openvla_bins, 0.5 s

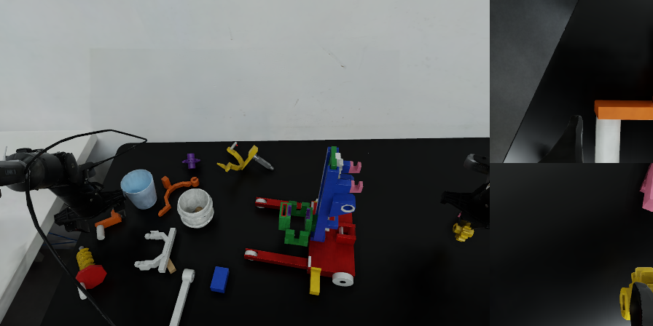R 454 118 616, 17 48 86, 89 30 -35, 11. L -328 131 712, 3 54 84, 91 -37 21, 78. Camera 635, -4 -68 -73

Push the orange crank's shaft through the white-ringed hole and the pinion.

128 128 128 128 128 128 0 129 134 136 128 128 128 200
